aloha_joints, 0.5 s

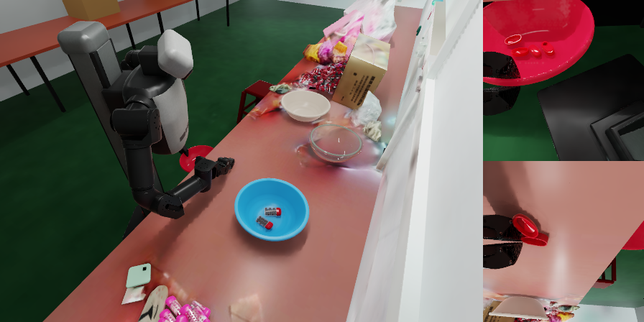R joints -7 -28 57 -101 76 -11 23, 284 129 12, 32 76 -56, 21 52 83, 0. L joints 77 28 -1 -110 -86 0 4, -27 267 -75, 46 -23 -86, -76 38 -52, 7. Camera 386 -888 1030, -4 71 -70, 100 5 0
[1.350, 0.491, -0.017, -1.923, -1.500, -0.008, 0.062, 0.08, -0.126, -0.482, 1.000, -1.766, 1.321, -0.196, 0.410, 0.00]

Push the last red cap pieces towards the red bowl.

[1.350, 0.491, -0.015, -1.925, -1.500, -0.008, 0.062, 0.00, 0.052, -0.395, 1.084, -1.829, 1.523, -0.081, 0.447, 0.00]
